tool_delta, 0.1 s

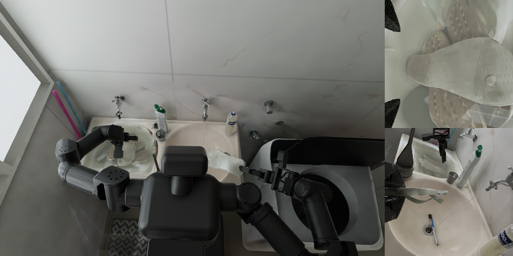R 250 1080 390, -66 57 48, 70 70 13, 8. L -412 1357 683, -2 93 35, -100 -2 0, 95. Camera 1363, 1 87 50, 100 -1 0

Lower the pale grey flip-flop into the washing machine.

R501539431477501494492 L506511514501501506499
